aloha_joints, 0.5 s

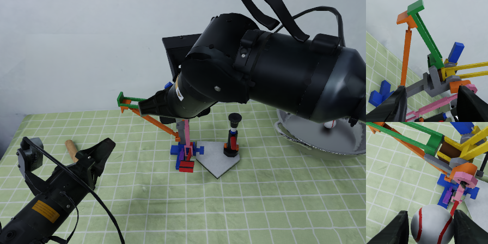R joints 54 101 -97 -21 58 43, 328 42 267, 55 27 -79, 33 -94 -9, 33. L joints -10 70 -7 16 -56 -68, 294 191 203, 91 -40 -9, -14 -52 84, 38. Camera 13 14 547, 71 4 -70, 0 -100 -7
[-0.170, 1.223, -0.116, 0.285, -0.983, -1.186, 0.38, 0.947, 1.758, -1.697, -0.365, 1.010, 0.743, 0.33]

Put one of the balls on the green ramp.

[-0.170, 1.223, -0.116, 0.285, -0.983, -1.186, 0.40, 0.978, 1.968, -1.953, -0.453, 0.999, 0.788, 0.00]
